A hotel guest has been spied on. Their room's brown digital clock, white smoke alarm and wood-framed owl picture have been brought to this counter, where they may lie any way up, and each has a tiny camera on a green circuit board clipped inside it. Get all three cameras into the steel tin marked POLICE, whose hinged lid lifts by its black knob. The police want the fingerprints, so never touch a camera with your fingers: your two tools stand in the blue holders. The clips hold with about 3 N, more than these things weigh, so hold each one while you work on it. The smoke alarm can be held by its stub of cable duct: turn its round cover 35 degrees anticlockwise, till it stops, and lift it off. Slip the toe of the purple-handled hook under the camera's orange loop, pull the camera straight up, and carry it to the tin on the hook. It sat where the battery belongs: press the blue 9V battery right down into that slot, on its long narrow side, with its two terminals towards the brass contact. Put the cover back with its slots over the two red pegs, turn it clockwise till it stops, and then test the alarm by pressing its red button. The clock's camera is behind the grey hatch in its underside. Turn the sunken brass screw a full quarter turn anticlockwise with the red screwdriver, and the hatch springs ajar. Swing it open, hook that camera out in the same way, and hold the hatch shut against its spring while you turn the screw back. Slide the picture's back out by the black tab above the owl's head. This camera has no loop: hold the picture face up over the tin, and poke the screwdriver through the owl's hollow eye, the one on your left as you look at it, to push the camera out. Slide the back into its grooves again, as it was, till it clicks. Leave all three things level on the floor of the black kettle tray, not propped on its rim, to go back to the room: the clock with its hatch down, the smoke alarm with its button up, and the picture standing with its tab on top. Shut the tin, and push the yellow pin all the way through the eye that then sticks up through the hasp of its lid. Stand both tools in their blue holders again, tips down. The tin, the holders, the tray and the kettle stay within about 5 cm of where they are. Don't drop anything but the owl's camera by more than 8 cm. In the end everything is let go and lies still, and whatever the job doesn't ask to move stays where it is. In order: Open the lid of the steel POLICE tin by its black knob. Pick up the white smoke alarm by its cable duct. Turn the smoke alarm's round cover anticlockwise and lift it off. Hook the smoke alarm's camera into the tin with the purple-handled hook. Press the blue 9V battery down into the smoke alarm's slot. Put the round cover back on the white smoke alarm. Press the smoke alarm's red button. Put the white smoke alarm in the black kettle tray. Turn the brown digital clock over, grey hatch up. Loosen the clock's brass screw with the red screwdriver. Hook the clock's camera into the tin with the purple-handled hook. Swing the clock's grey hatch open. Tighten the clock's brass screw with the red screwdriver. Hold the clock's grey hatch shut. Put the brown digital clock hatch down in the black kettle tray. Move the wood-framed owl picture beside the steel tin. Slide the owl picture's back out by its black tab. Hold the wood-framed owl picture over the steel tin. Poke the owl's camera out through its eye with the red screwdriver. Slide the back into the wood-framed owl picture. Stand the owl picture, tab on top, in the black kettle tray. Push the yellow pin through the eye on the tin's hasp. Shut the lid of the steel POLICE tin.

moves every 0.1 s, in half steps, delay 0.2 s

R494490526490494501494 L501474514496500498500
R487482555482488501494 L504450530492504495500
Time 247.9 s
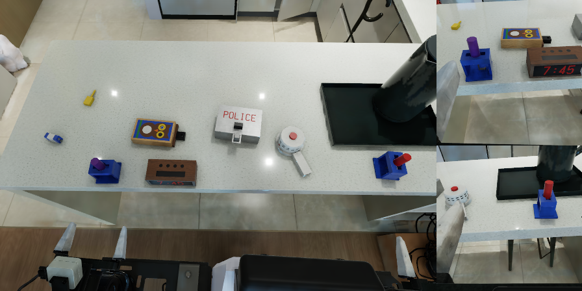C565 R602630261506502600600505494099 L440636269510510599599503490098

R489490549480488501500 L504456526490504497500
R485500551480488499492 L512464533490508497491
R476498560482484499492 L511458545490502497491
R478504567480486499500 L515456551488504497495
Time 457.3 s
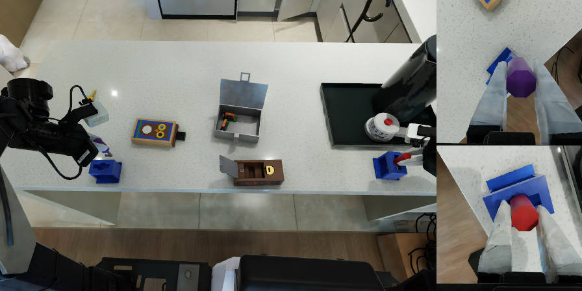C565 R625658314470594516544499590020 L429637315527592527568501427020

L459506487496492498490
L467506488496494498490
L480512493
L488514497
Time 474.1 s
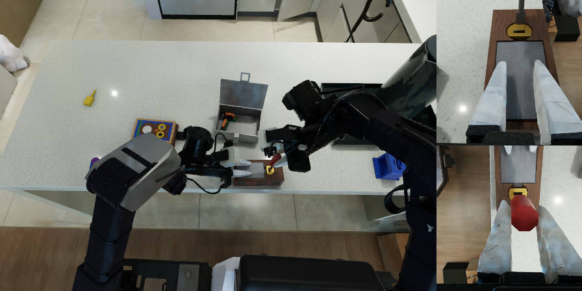C565 R536647309465594501500499600020 L523663310594533500499502400020

R502504500 L500506500
L500506498
L500506498
L498506500
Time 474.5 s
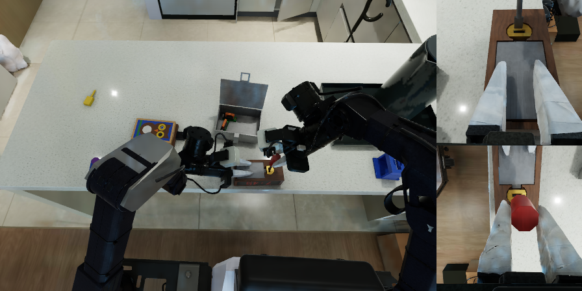C565 R536648310465594501500499600020 L523663310594533500499502400020

L498506500
L500506500
L500506498
L500506498
L498506500
L498506500
L500506500
L500506498
R500506500 L500506500
R498512498 L498506500
R498512496 L498506500
R500512498 L500506500
R500512500 L500506498
R500508500 L500506500
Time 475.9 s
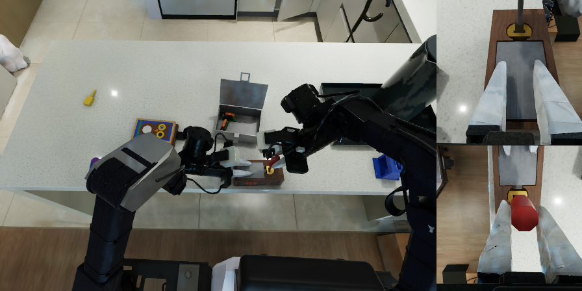C565 R536650310465594501500499600020 L523663310594533500499502400020

L498506500
L498506500
L500506500
L500506498
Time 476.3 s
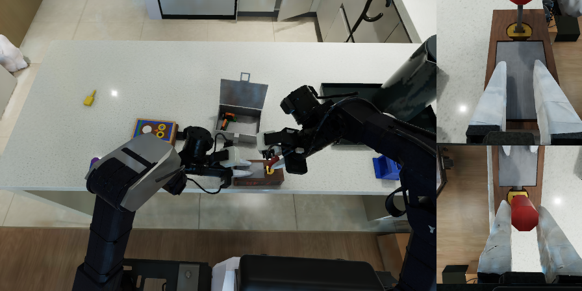C565 R536651310465594501500499600020 L523663310594533500499503400020

L500506498
L498506500
L498506500
L500506500
L500506498
L500506500
L498506500
L498506500
R500500500500514500490 L500506498
R498500498500530500490 L500506498
R498502498500536500490 L498506500
R498504496500534498490 L498506500
R498502496500534500490 L500506500
R498502496502534500490 L500506498
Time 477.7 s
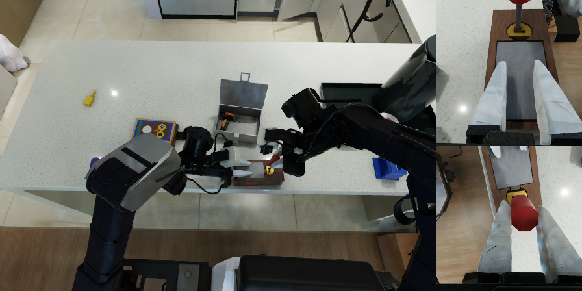C565 R536651310465593509525500597020 L523663310594533500499503400020

R498502496502536500490 L500506498
R498500496502536498490 L498506500
R498502496500534498490 L498506500
R496502496500534500490 L500506500
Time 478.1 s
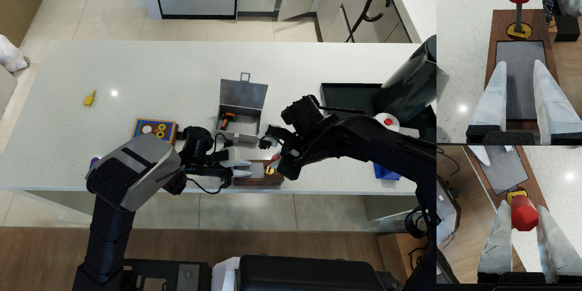C565 R536651310468593517547500588020 L523663310594533500499503400020

R498502496500534500490 L500506498
R496502496502534498490 L498506500
R496502496500534498490 L498506500
R496502496500534500490 L500506498
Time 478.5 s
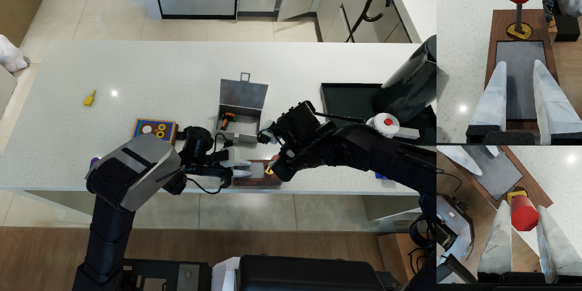C565 R537651310474593525569500572020 L523663310594533500499503400020

R498502496500534500490 L500506498
R496502496502534500490 L498506500
R496502496502536500490 L498506500
R496502498500536498490 L500506500
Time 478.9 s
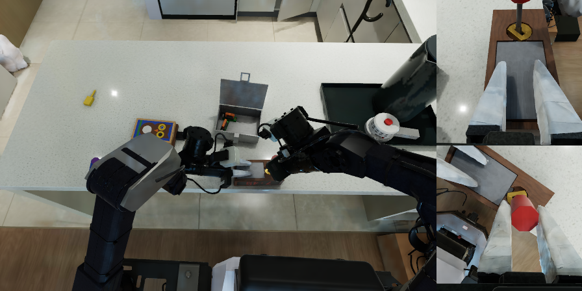C565 R537651311482593531587500549020 L523663310594533500499503400020

R496502498500534498490 L500506498
R496504498500534498490 L500506498
R496504496500534498490 L498506500
R496506498500534498490 L498506500
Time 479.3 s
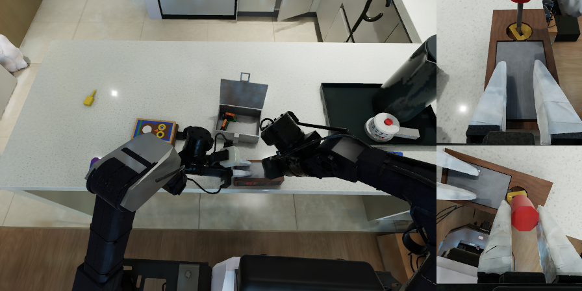C565 R537651311491593535597500523020 L523663310594533500499503400020

R496506498498534498490 L500506498
R496504498498534498490 L500506498
R496506498500536498490 L498506500
R496506498500536498490 L498506500
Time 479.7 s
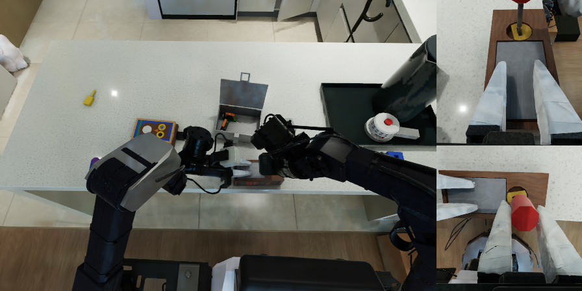C565 R537651311499593536600501500020 L523663310594533500499503400020

R496506498500518498490 L500506500
R496506498 L500506498
R496504500 L500506498
R496502500 L498506498
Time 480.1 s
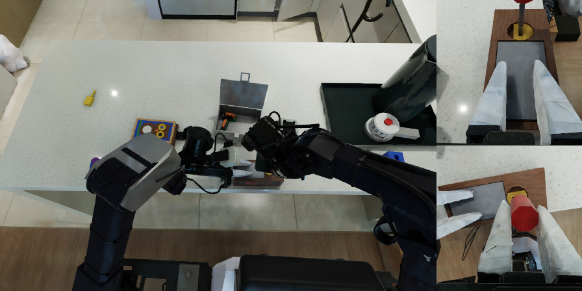C565 R537651310506593535598500482020 L523663310594533500499503400020

R496502500 L498506498
R498504500 L498506500
R498504500 L500506498
L500506498
L500506498
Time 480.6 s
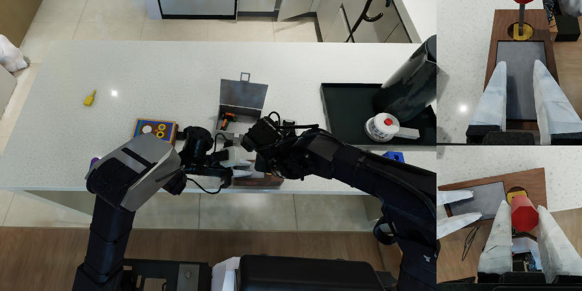C565 R537651310507593535598500482020 L523663310594533500499503400020

L498506498
L498506500
L498506500
L500506498
R500486502500494500490 L484486497
R500468502500486500490 L466468498
R510452501500492500490 L450446497
R520436501502502502490 L444424501504498498500
R548448503502514502490 L466428508510498495524
R572468504502524502490 L489442511513500491524
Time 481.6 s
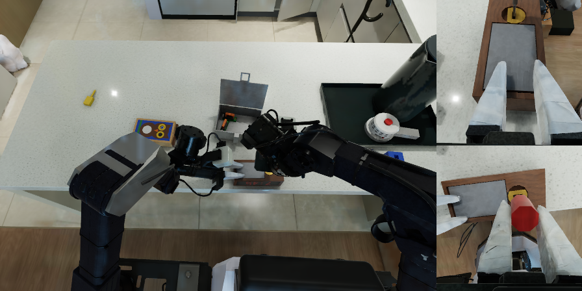C565 R537647310506594535599498486020 L516662308592539499500496400020

R562482500500520500490 L500464508509502491514
R564488498500520500490 L494460506510502493529
R572486500500524500490 L488452505510502495528
R578484501500524500490 L486446507512502493515
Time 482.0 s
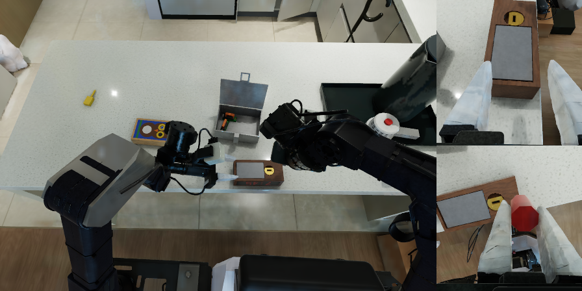C565 R547643311510594534596500473020 L512658308592540500502497400050

R578484501502526500490 L488448507512502493525
R582486499502528500490 L489452509512502493523
R578486499502524500490 L491454509512502493513
R578484499502526500490 L485476511512500501500
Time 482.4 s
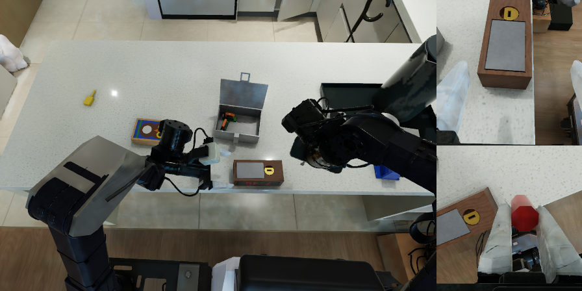C565 R560643312516594531590500456020 L509655306591542499501496400087

R578484499502528500490 L481498511511502509500
R576486499500526500490 L481506513509500511500
R576486497500526500490 L505516520510500503500
R580486497500528500490 L525532522510502499500
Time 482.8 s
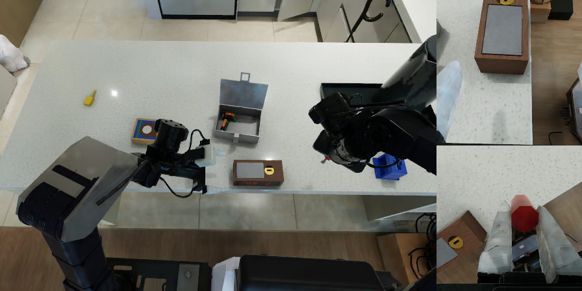C565 R575642313521594528579500439020 L504658306587550499501496400094

R576486495500526500490 L533540518508502498500
R578486495500526500490 L527514510506502496500
R580488493500526500490 L517486509508504494500
R576488493500526500490 L511470511509504491500
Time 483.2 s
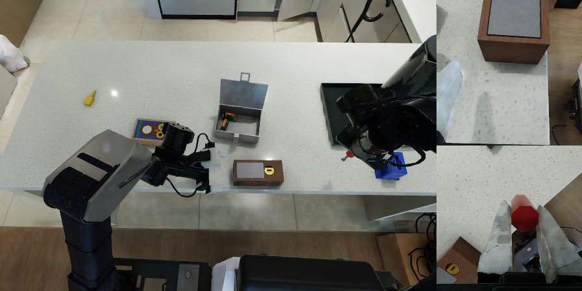C565 R589641314526594524566500425020 L507668308585553499502496400094

R574488493500526500490 L511470511511502491500
R576486495500528500490 L511470513511502491500
R574486495500526500490 L511470511511502491500
R574486497500526500490 L506478508508502494500
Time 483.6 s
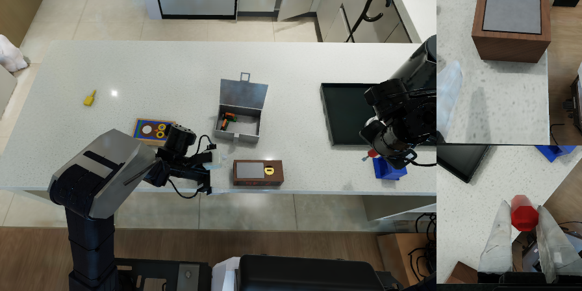C565 R603641314531594518551500414020 L507668308585553500501497400094

R574488495500528500490 L504484504506502496500
R570490496500526500490 L502492504
R560490496500522500490 L502496502
R548490497500518500490
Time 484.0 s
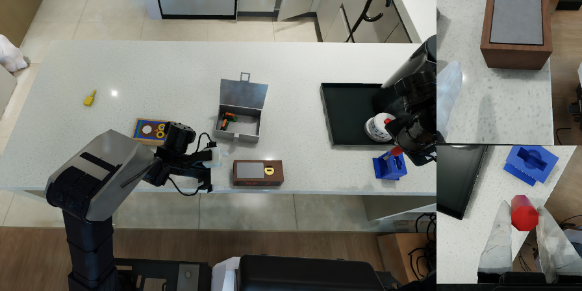C565 R615640314533594513537500407020 L508665309586551501501500400094

R540490496500514500490
R532490494500510500490
R520498493
R510504493
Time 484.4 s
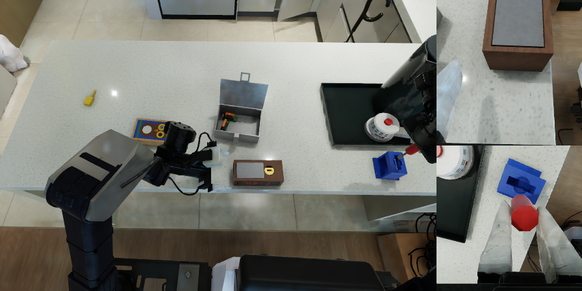C565 R625640315535593508525499403020 L508665309586551501501500400094

R506506494
R505508492500502500490
R506506494
R506506494
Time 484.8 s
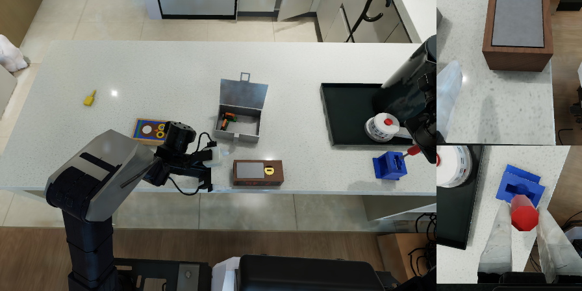C565 R626642315535593508523500403020 L508665309586551501501500400094

R506502494
R503498492
R504494494
R504492494
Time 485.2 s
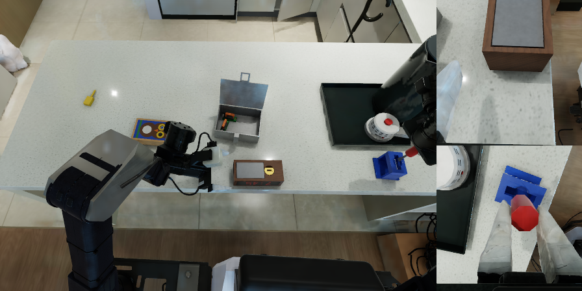C565 R626645315535593507522499403020 L508665309586551501501500400094

R504490494
R502490494
R502492494
R500494496
R500496498
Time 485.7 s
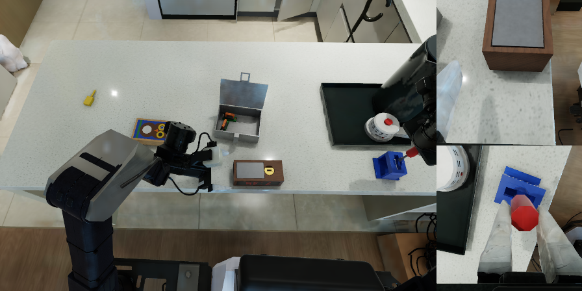C565 R627644314535593508522500402020 L508665309586551501501500400094

hold
hold
hold
hold
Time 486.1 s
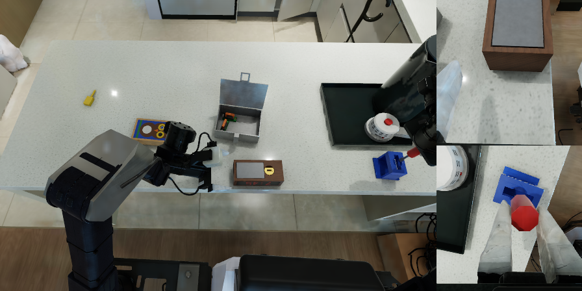C565 R627644314535593508522500403020 L508665309586551501501500400094

R500504498
R502510496500500502490
R502508498
R502502500
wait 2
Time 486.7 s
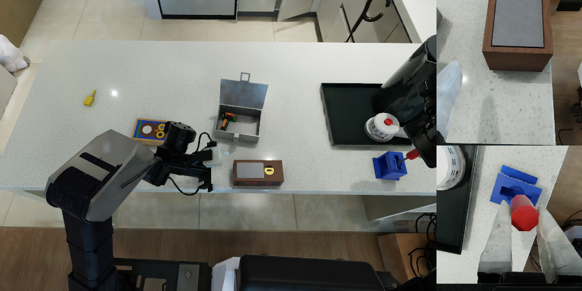C565 R627645313534594507522499403020 L508665309586551501501500400094

R500500504
R500500506
R500500506
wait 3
R500516502
R500530504
R500542498
R500542496
R500536496
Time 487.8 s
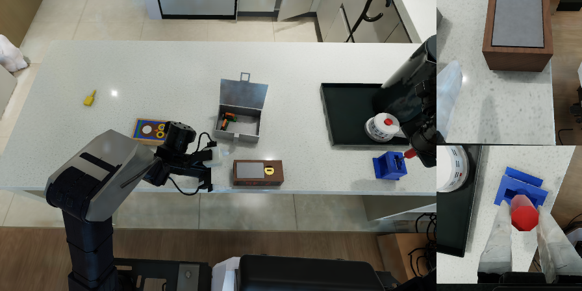C565 R627648315534594509522501403020 L508665309586551501501500400094

R500528498
R500524498
R500520498
R500518498
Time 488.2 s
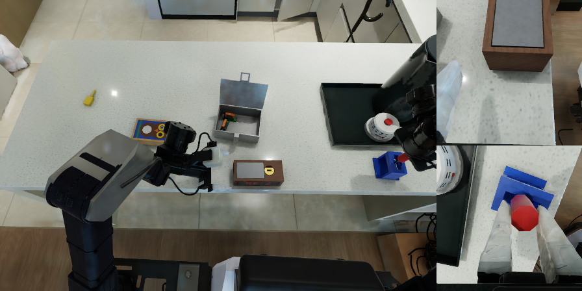C565 R627654315534594508522501403020 L508665309586551501501500400094

R500514498
R500516498
R500518498
R500514498
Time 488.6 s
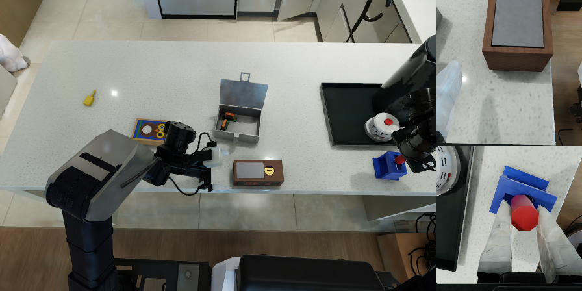C565 R627656315534594508522501403020 L508665309586551501501500400094

R500510498
R500508500
R500508500
R500508500
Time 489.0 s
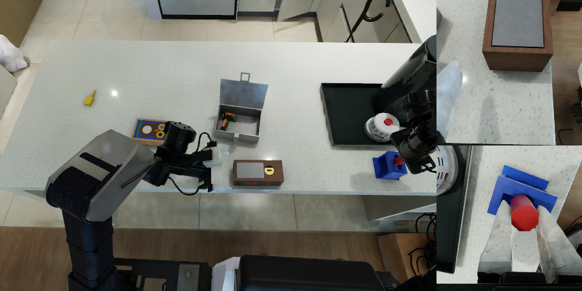C565 R627657314534594508522501403020 L508665309586551501501500400094

R500508500
R500506500
hold
hold
R500500500500500502523 L520506503500502500500
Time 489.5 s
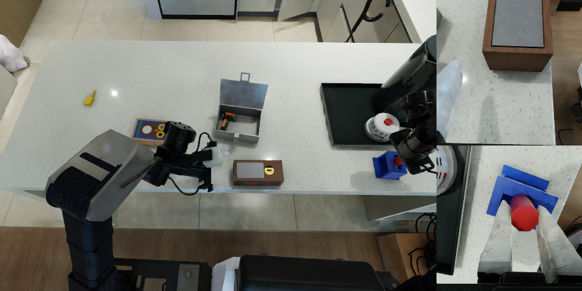C565 R627658314534594508522500403020 L508665309586551501501500400094

R500500500500500502523 L540514504500504500500
R500476500500500500519 L546520501
R500456500 L538524500
R498450502 L528518500500502500500
R498454502 L520514501
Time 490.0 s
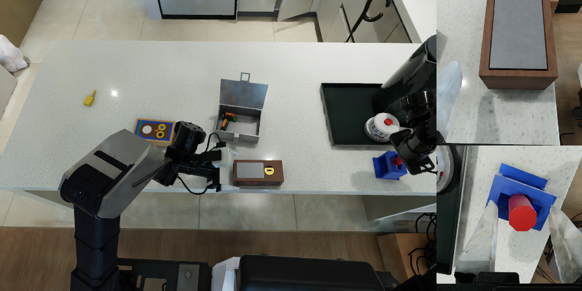C565 R627657314533594506522499403041 L515666309587550499498501400094

R498460500 L514514501
R498466502 L512512501
R498472500 L510510501
R498476500 L508508500
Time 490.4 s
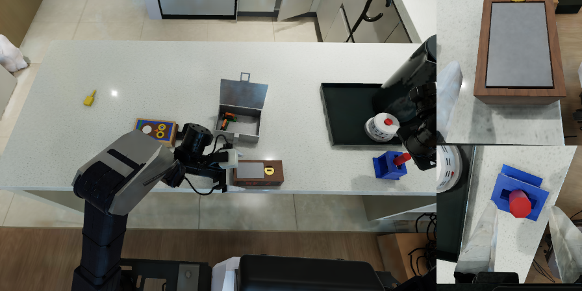C565 R627651314533594507522499403042 L518668309587549498497501400094

R498476500 L508508502
R498476500 L508510500
R498476500 L508510502
R498482498 L506508500
